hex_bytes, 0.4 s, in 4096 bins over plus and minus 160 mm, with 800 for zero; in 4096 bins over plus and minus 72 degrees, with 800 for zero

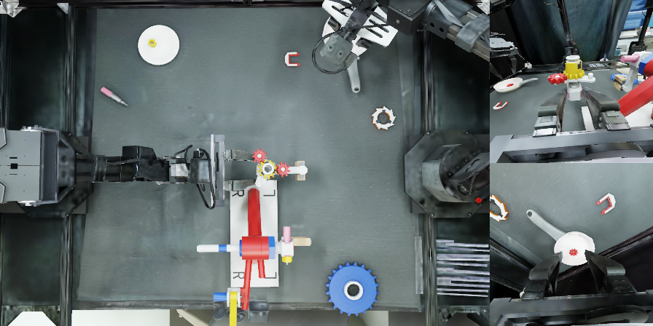R 223 749 329, 2 100 1, -82 1 57, 45. L 31 728 28, 100 -1 0, 0 0 -100, 28. Camera 832, -1 100 6, 100 1 0

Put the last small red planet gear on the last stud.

6FC82D85E8057FC7C13F8800800800800800800FFF
